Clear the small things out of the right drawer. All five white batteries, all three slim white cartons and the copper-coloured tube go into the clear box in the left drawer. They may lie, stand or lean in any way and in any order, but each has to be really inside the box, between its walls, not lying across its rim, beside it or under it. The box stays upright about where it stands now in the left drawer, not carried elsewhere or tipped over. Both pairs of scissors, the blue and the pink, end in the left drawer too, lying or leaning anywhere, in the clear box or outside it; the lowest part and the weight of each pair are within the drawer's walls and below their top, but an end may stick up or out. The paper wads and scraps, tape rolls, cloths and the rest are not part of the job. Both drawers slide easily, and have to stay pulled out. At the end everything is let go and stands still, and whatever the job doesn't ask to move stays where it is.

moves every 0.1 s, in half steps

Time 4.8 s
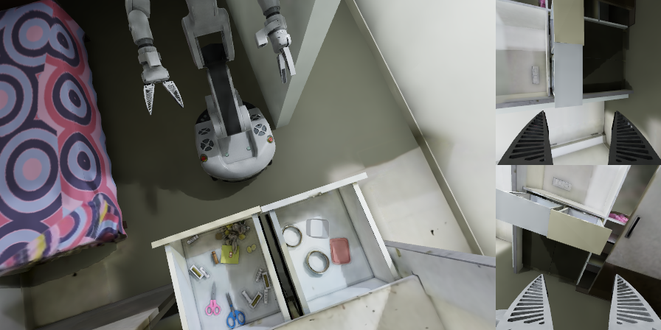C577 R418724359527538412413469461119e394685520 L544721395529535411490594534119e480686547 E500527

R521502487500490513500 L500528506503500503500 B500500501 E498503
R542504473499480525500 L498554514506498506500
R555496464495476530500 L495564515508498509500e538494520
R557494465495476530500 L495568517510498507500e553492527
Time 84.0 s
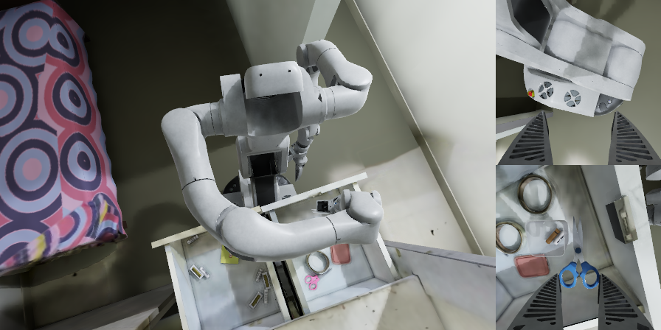C577 R591732258523597498505500600070e498640241 L563835318491592461456531584119e570685400 E500527

R522572517502484498490
R520572517502484498490
R516572517502484498490
R512568514502488498490e509532509
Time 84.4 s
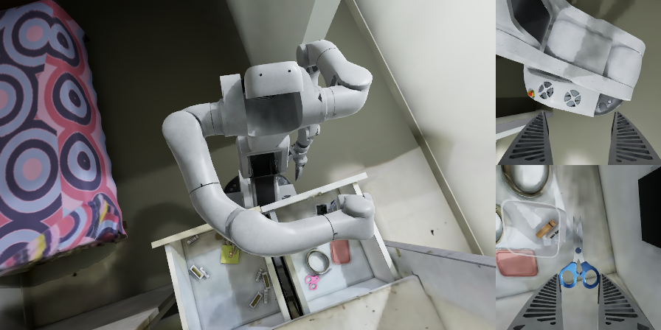C577 R594746260525597502494500600069e501651243 L563835318491592461456531584119e570685400 E500527

R508560511502494500490e507520507
R516542504
R512526502
R508522503
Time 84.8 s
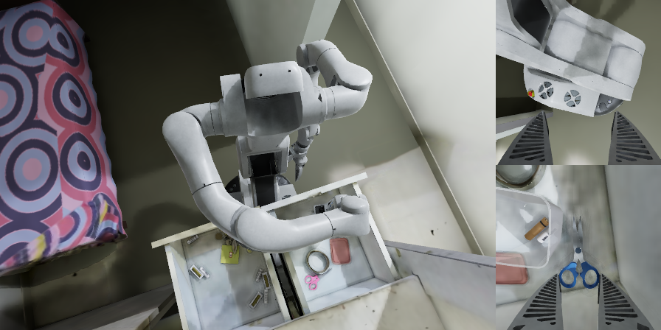C577 R596754261525597502493499600069e502654245 L563835318491592461456531584119e570685400 E500527

R508524501
R508524501
R508520501
R508518501
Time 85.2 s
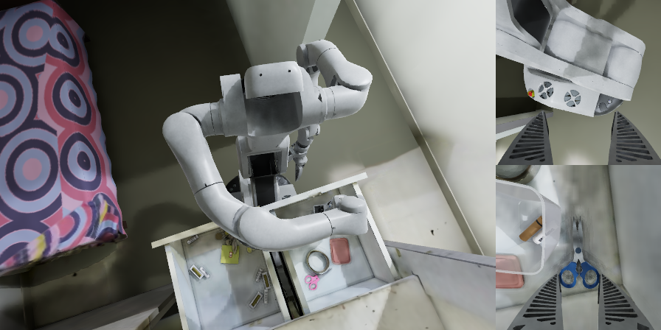C577 R596758261525597502493499600069e503656245 L563835318491592461456531584119e570685400 E500527

R508516501
R506514501
R506514501
R506514499
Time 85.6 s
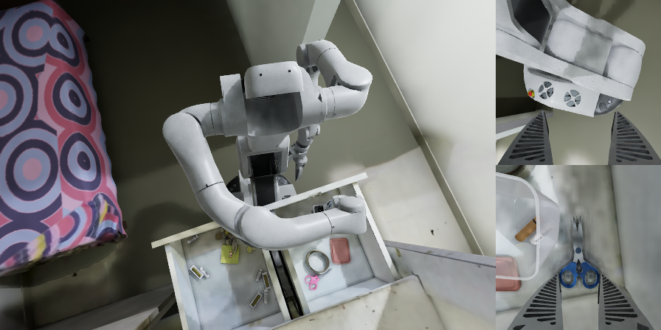C577 R597760261525597502493499600069e503658246 L563835318491592461456531584119e570685400 E500527

R506510499
R506506501
R504504501
R504502499
R504502499
R502502498
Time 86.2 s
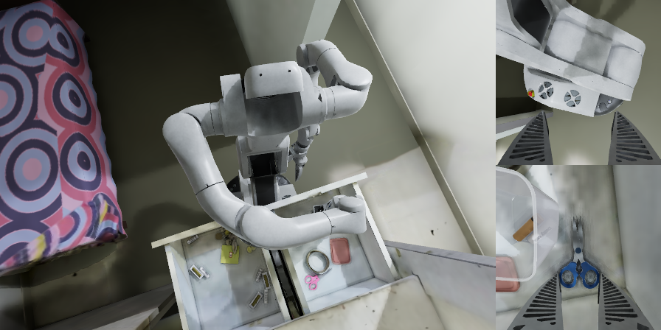C577 R597761261525597502493499600069e504658246 L563835318491592461456531584119e570685400 E500527

hold
hold
hold
hold
R500500500500498500514
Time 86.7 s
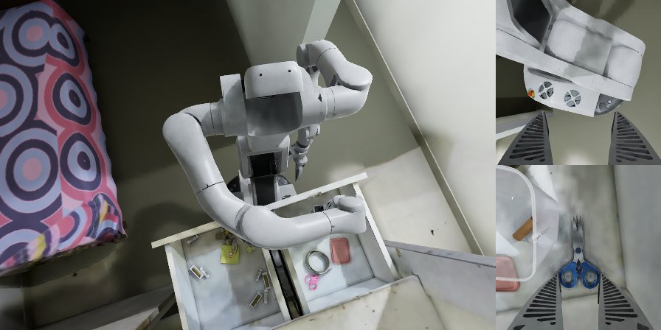C577 R597761261525597502493499600069e504658246 L563835318491592461456531584119e570685400 E500527

R500498500500498500507
R488454496500498500506
R475410492
R460392472
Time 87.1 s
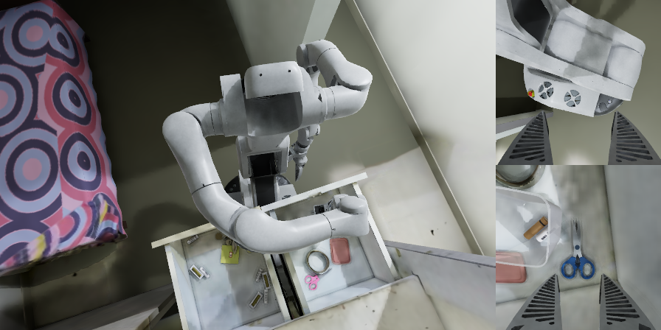C577 R594750261525597504491499600075e500652243 L563835318491592461456531584119e570685400 E500527

R448396456
R445404451498506500500
R447410451500510500500e441414475
R452426454502516500500e448416482
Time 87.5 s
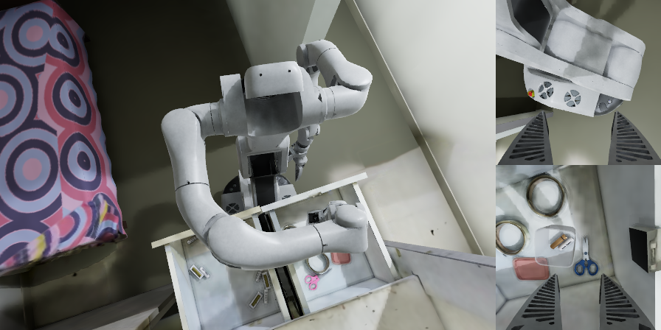C577 R584733254525597503496498600075e490638237 L563835318491592461456531584119e570685400 E500527

R461436454502524500500
R463446454502526500500
R461452454502526500500
R459458453502526502500
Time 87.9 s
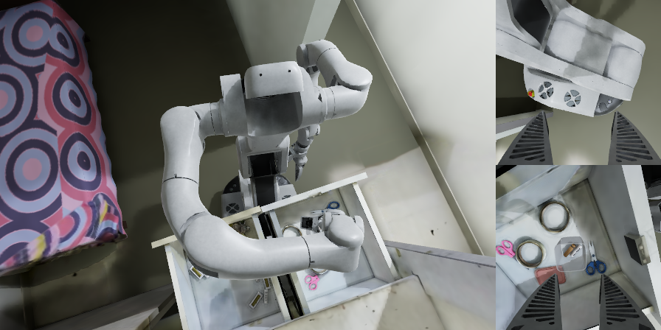C577 R576724247524597502512495599075e482629235 L563835318491592461456531584119e570685400 E500527

R457462451502526500500
R457466449502524500500
R453470448504526501500e451464501
R456476447504526501500e451468503
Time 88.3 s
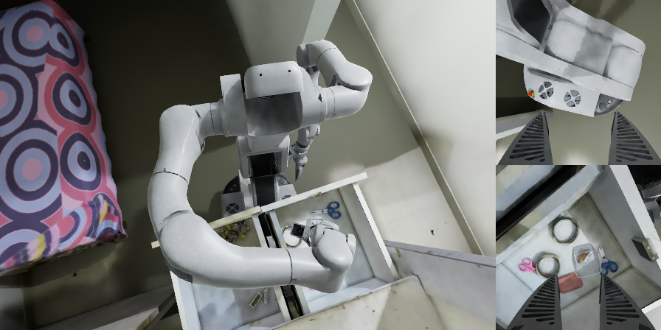C577 R565718236523597500532493595075e471622235 L563835318491592461456531584119e570685400 E500527

R458478445502526498500
R456484447502526498500
R454488446504526501500
R454490446504526501500
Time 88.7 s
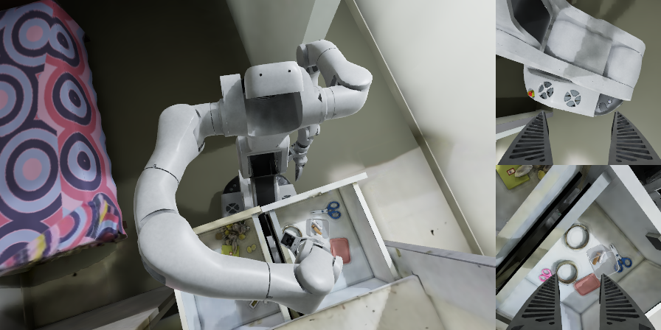C577 R556716225522598498548491587075e462619235 L563835318491592461456531584119e570685400 E500527

R456492445502526498500
R456494445502526498500
R455494449504526499500
R456492447504526499500
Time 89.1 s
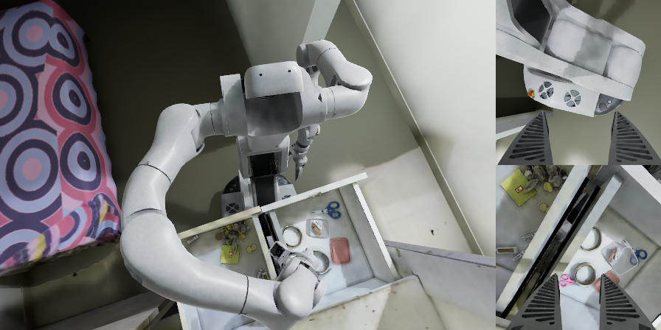C577 R547716216521598497562489578075e455619235 L563835318491592461456531584119e570685400 E500527

R456492445502526498500
R456494443502526498500
R458494445502526498500e471514502
R456494445502526498500e471516502
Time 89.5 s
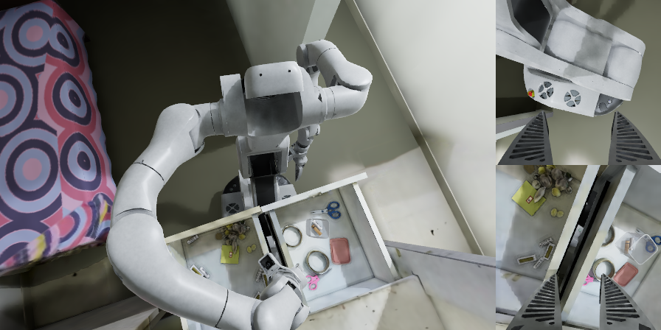C577 R536716204520598494576488564075e448620236 L563835318491592461456531584119e570685400 E500527

R457496449504526499500
R456498447504526499500
R458500445504526499500
R458504445502526498500
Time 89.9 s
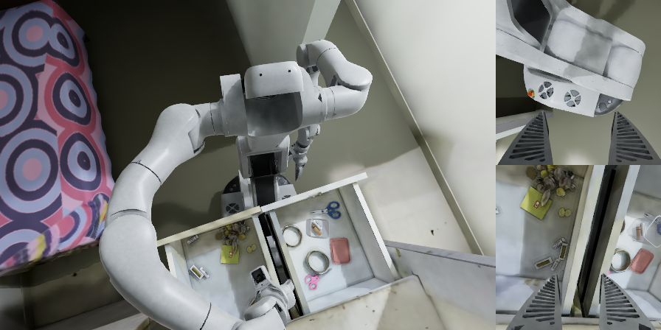C577 R527716193519598493586486549075e443622237 L563835318491592461456531584119e570685400 E500527

R458510447502526498500
R461518450503526496500
R463526448505526497500
R471538453504526499500e493538493
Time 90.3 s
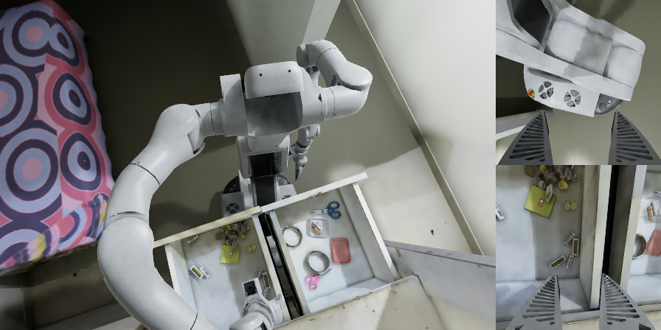C577 R518721182519598491594485532075e441626236 L563835318491592461456531584119e570685400 E500527

R476548456502526498500
R491558468503526496500
R496562473505528497500
R501562482504524499500
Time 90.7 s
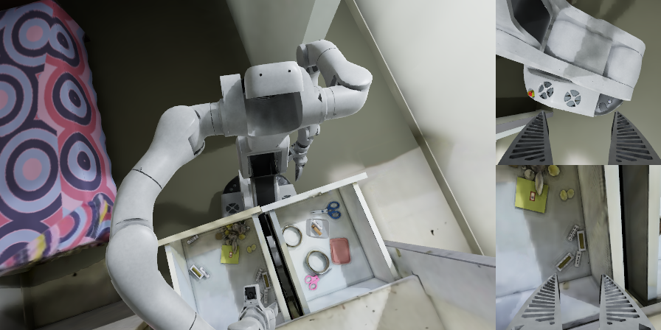C577 R516732175518598490598483514075e440633235 L563835318491592461456531584119e570685400 E500527

R506554489502520498500
R509544495502516498500
R506526501502508498500
R506522501502504500500e502522498
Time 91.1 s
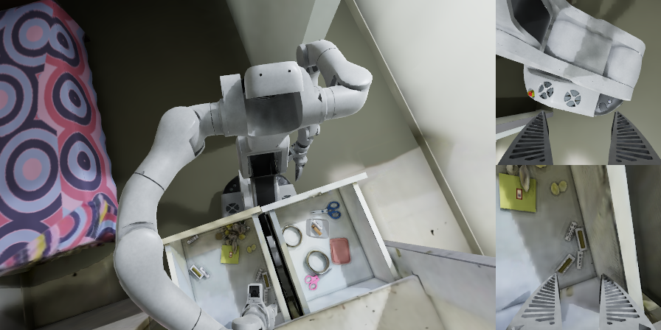C577 R516740174517598489598483504075e441637235 L563835318491592461456531584119e570685400 E500527

R508522499500504498500e502522498
R507522495
R507516497500504500500
R505512497
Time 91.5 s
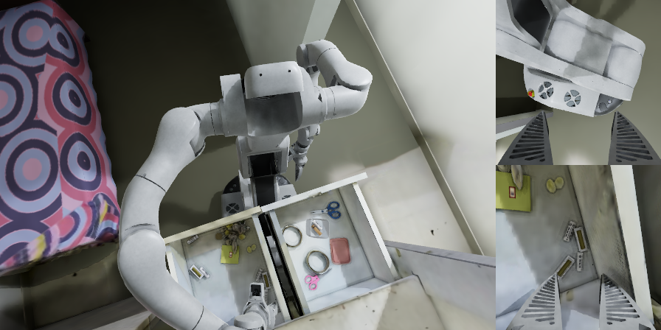C577 R517744174517598489599483502075e441640234 L563835318491592461456531584119e570685400 E500527

R506510499
R504510499
R507510497500502498500
R505512497
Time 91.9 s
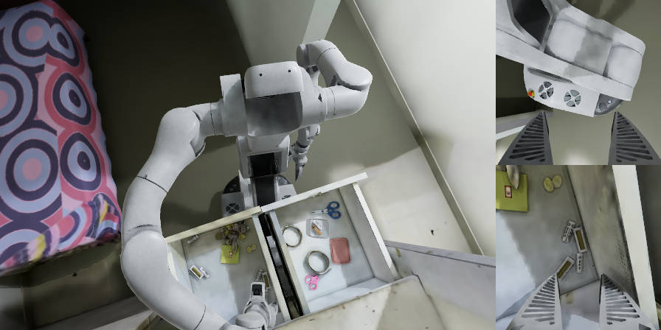C577 R517746174517598489598483501075e442641234 L563835318491592461456531584119e570685400 E500527

R505508497
R503504496
hold
hold
hold
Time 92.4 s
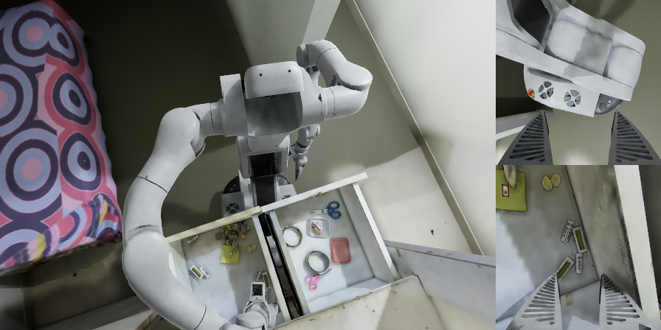C577 R518746174518598489598482500075e442641234 L563835318491592461456531584119e570685400 E500527

hold
hold
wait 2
R504516501500498500460
R506532499500494500460
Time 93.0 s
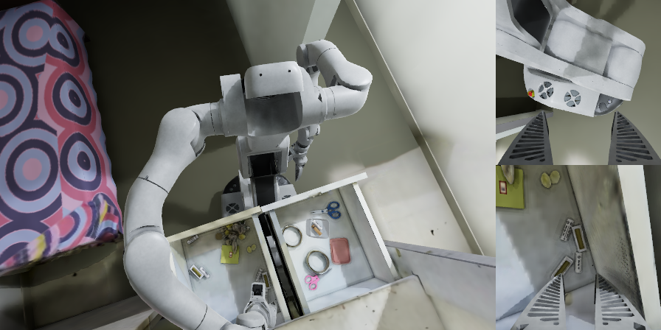C577 R518748173518598488598482501044e443643234 L563835318491592461456531584119e570685400 E500527

R508540499500494500464
R508542501502496500489
R508540503502498500495
R506536503
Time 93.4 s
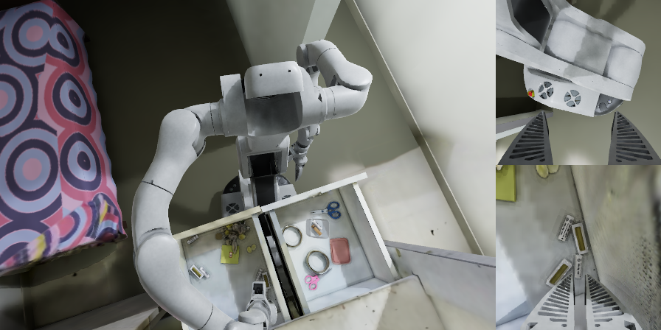C577 R520756172518598489598482504019e446647233 L563835318491592461456531584119e570685400 E500527

R504528503
R502522500
R502518498
R502514498
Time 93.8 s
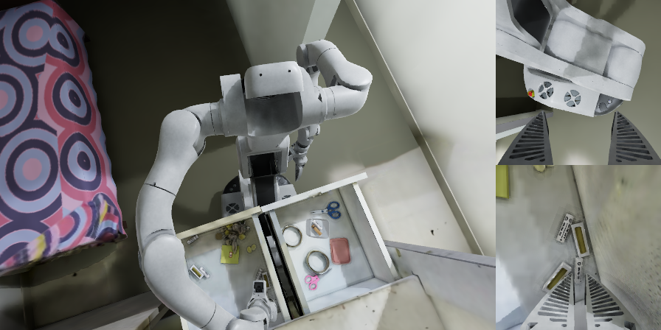C577 R520760172518598489598482504019e448650233 L563835318491592461456531584119e570685400 E500527

R502512498
R502512498
R502512500
R502512500
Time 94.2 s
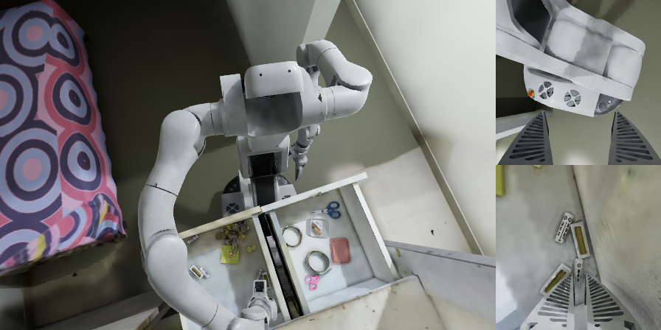C577 R521762172518598489598482504019e449651233 L563835318491592461456531584119e570685400 E500527

R500510498
R500506498
hold
hold
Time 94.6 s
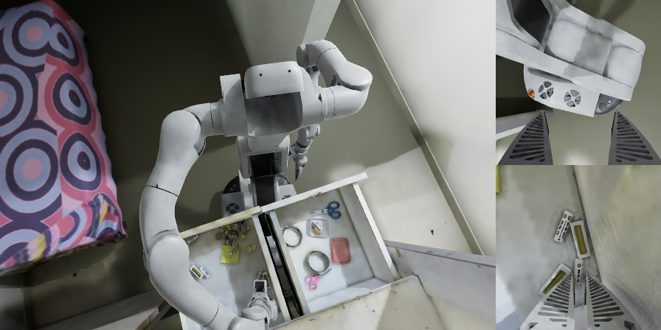C577 R521763172518598489598482504019e449652233 L563835318491592461456531584119e570685400 E500527

hold
R500500502500500500481
R500500502500500500481
R498500500500500500489
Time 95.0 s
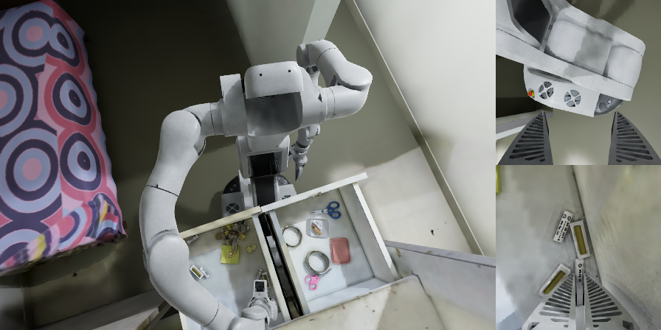C577 R521763172518598489598482504012e449652233 L563835318491592461456531584119e570685400 E500527

R498500500500500500489
R498500502500500500489
R498490500
R498482500
R493444509500496502490
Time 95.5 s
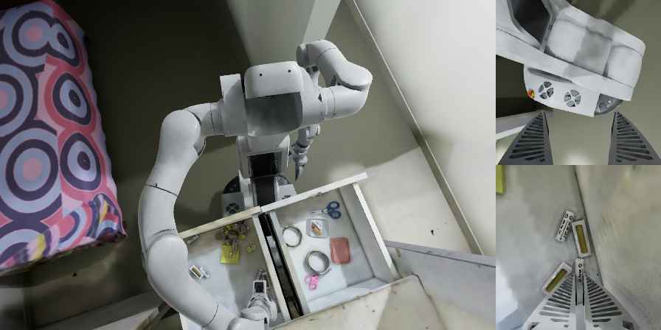C577 R520761172517598489598483504012e448649233 L563835318491592461456531584119e570685400 E500527

R489412521
R496388526498490500490
R506380529496486499490
R515374537494486499490e466446513
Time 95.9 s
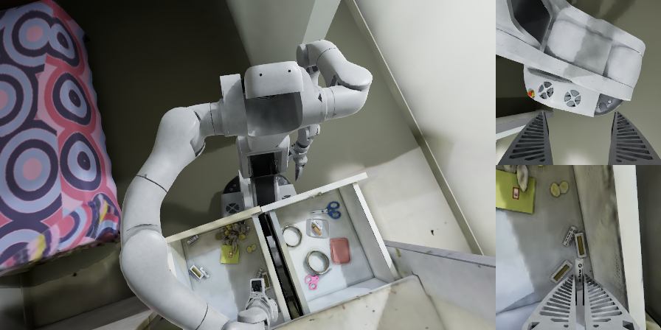C577 R519741178517598489598485512012e442638234 L563835318491592461456531584119e570685400 E500527

R516374539494486499490e467454515
R521386548496486499490
R528390555496486499490
R536410554496484499490
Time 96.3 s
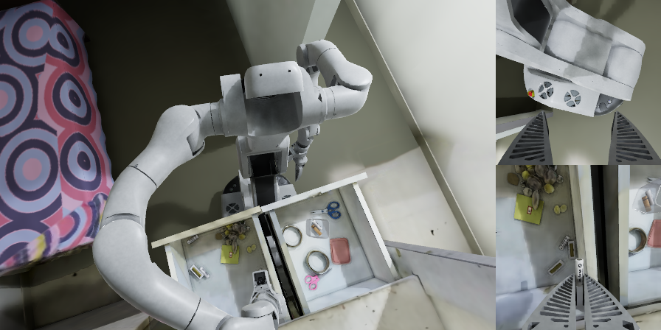C577 R523720188517598488597486522012e438628237 L563835318491592461456531584119e570685400 E500527

R541432551494484499490
R544454553494484501490
R551466552496486501490
R555482553496486501490
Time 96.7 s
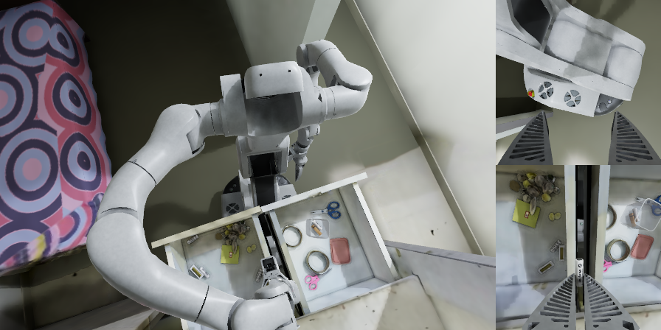C577 R531713198517598487594488532012e440622237 L563835318491592461456531584119e570685400 E500527

R557490553496486499490
R556498555496484499490e533472499
R557502553496484501490e538472500
R553506551493486503490
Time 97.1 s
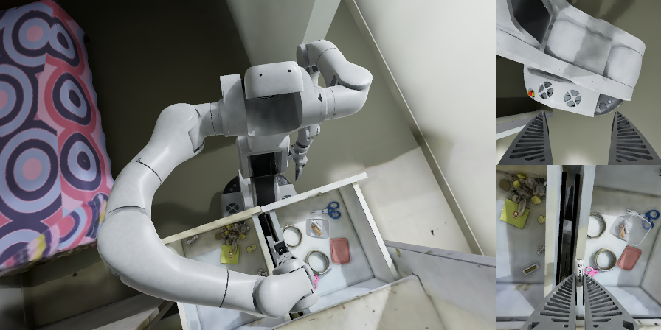C577 R541713209517597486590490542012e447618237 L563835318491592461456531584119e570685400 E500527

R555508551496486501490
R557510551496484501490
R557516551496484501490
R554520555496484501490
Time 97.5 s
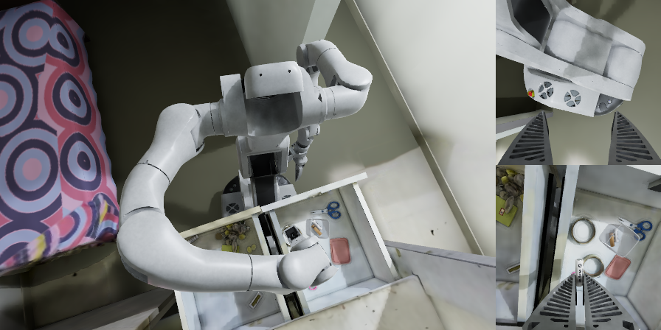C577 R551716218517597485585493551012e456617236 L563835318491592461456531584119e570685400 E500527

R555520553496484501490
R555522553496484501490
R555524553496484501490
R554524555496484501490
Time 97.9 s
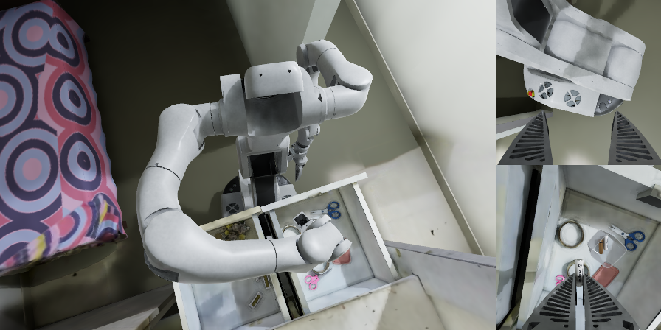C577 R560721227517597483580496559012e465618235 L563835318491592461456531584119e570685400 E500527

R555524553496486501490
R535514534498492500490
R530512527498492500490
R534512529498490500490
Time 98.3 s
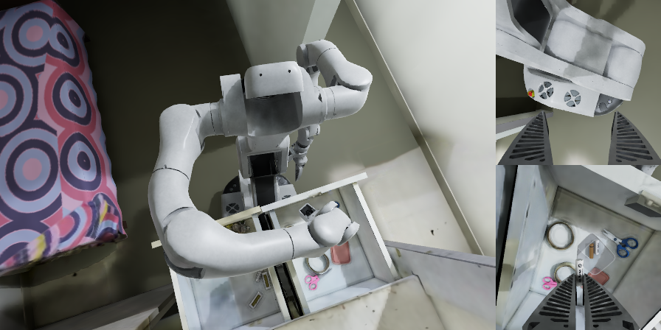C577 R568725235517597482575498566012e473620236 L563835318491592461456531584119e570685400 E500527

R538512532498490500490
R525506520
R520508515
R518512513500498500490
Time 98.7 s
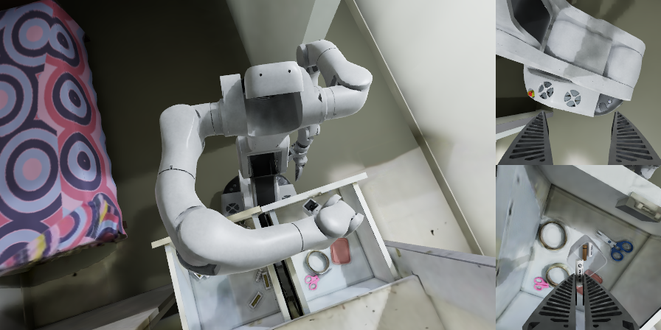C577 R572728238517597482573499569012e478621236 L563835318491592461456531584119e570685400 E500527

R516514513500496500490
R513512510
R509510509e510496503
R509508507e510494503
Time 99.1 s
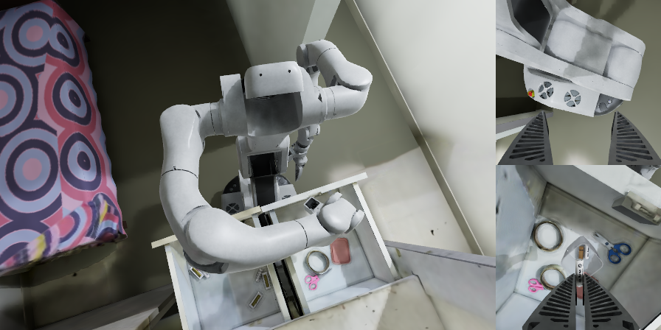C577 R573730240518597483571499570012e481622237 L563835318491592461456531584119e570685400 E500527

R509504505498498500490
R507506505
R508506503
R506504501
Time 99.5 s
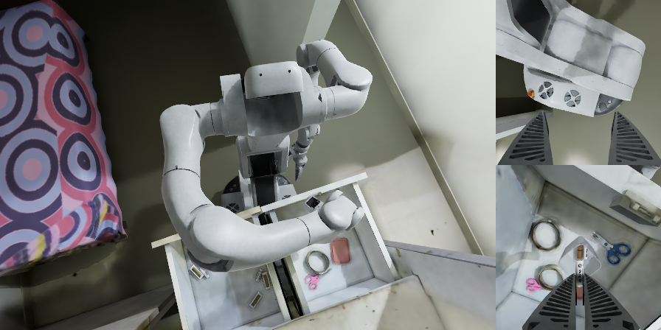C577 R574731241518597482571500571012e482622237 L563835318491592461456531584119e570685400 E500527

R504502501
hold
R504498501
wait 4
R497528504500506498490
R495556505500514498490
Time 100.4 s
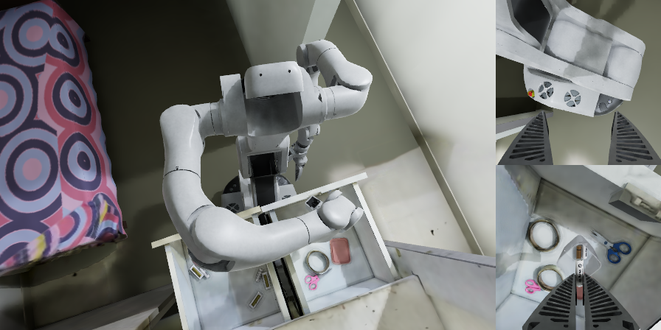C577 R575735241518597481573499568012e483624237 L563835318491592461456531584119e570685400 E500527

R493566507502510500490
R497554506
R497544504
R498526502
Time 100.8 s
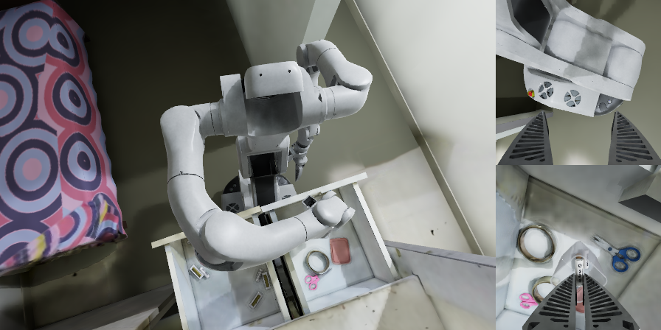C577 R574745242518597482575499566012e484629236 L563835318491592461456531584119e570685400 E500527

R500520500
R501522496
R501522496e503528496
R500518498e503526496
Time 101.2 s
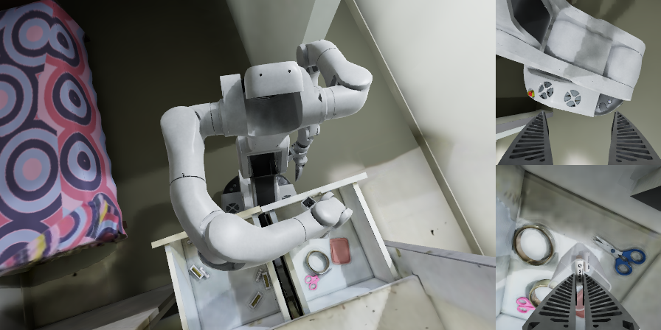C577 R574749241518597482575499566012e485633236 L563835318491592461456531584119e570685400 E500527

R502514500
R502510498
R500512498
R498514498
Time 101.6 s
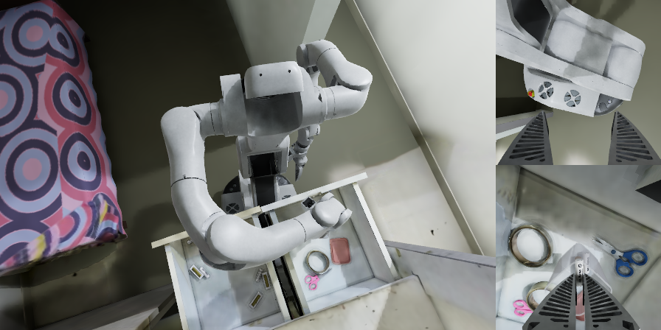C577 R575751241518597482575499566012e485635236 L563835318491592461456531584119e570685400 E500527

R499512496
R498508498
R498504498
hold
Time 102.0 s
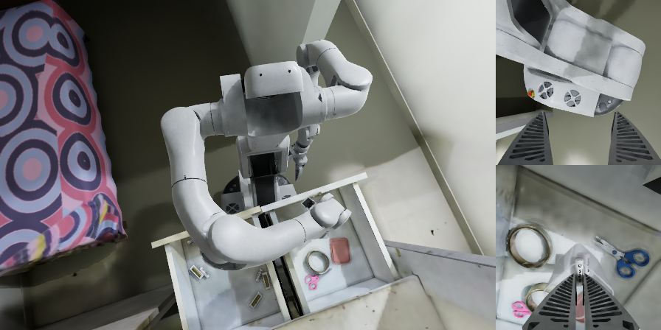C577 R575752241518597482575499566012e485636236 L563835318491592461456531584119e570685400 E500527

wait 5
R500498502500500502514
R500498502500500502507
R493450505500500500505
R488404510
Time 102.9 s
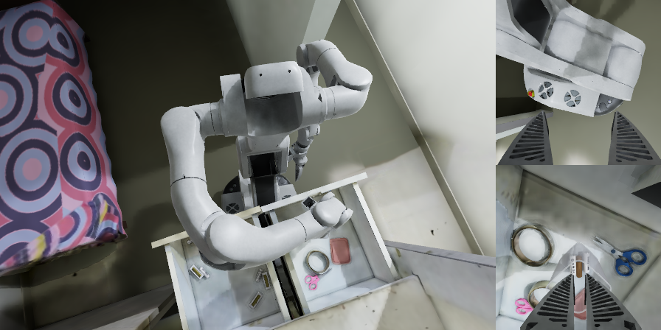C577 R575747242517597482575499566019e484633236 L563835318491592461456531584119e570685400 E500527

R475384490502510500500
R460388470506522499500
R451406460509526497500
R446422457509528497500
